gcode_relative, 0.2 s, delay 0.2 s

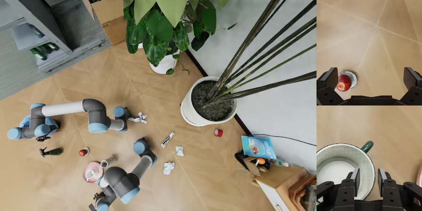R -581 -393 98, -49 20 -85, -2 97 24, 25. L -539 288 365, 1 0 -100, 93 37 1, 85. Camera 222 -190 1437, 12 19 -97, 85 -53 0

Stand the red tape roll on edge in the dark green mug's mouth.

T1 G91 G1 X14.3 Y-5.7 Z27.1 A0.0 B0.0 C0.0 S29.1
T2 G91 G1 X0.0 Y0.0 Z0.0 A0.0 B0.0 C0.0 S85.0
